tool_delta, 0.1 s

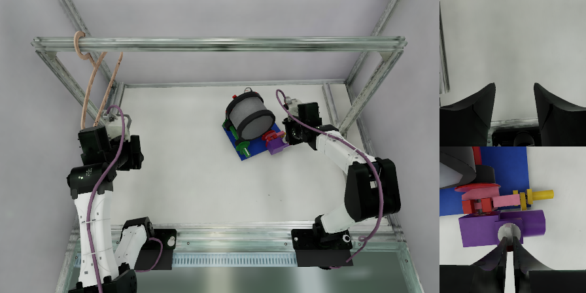R 239 860 543, -22 76 62, 95 2 31, 8. L -300 698 382, 6 67 74, 100 -1 -8, 48. Camera 969, -3 86 51, 100 4 0

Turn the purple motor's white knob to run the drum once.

R501500497507500492517 L500500500500500500501
